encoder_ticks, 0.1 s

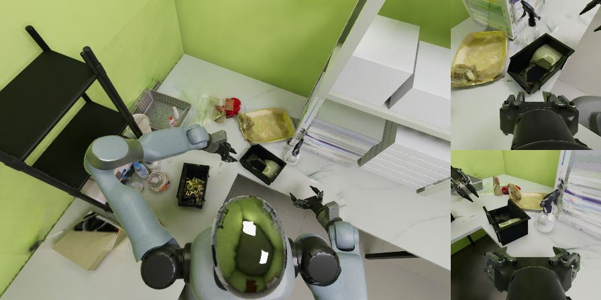R joints -119 70 69 135 26 -29 -30, 293 -326 113, 77 23 -60, 28 -96 -2, 103. L joints 133 59 -80 -96 -78 19 25, 467 -37 121, 4 -57 -82, -100 -7 0, 41. Camera -11 46 1205, 43 -3 -90, -5 -100 1
699,2846,2831,3585,2346,1721,1709,103,3559,2721,1133,952,1161,2259,2333,41

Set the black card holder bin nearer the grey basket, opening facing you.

699,2846,2831,3585,2346,1721,1709,103,3563,2777,1134,1005,1210,2218,2421,41
